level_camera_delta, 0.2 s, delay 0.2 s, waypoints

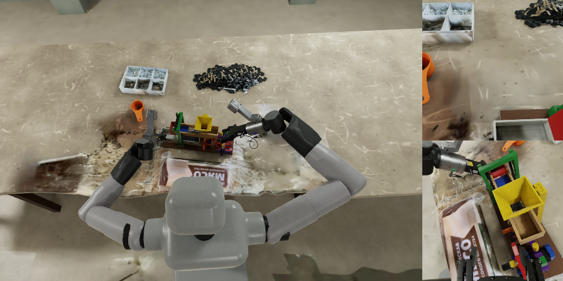R 42 949 544, -75 65 13, 40 29 87, 63. L -276 1108 649, 8 71 70, 99 1 -12, 3. Camera 1145, -1 88 48, 100 1 0

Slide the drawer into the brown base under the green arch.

R500501500500500500501 L509500499500500500498
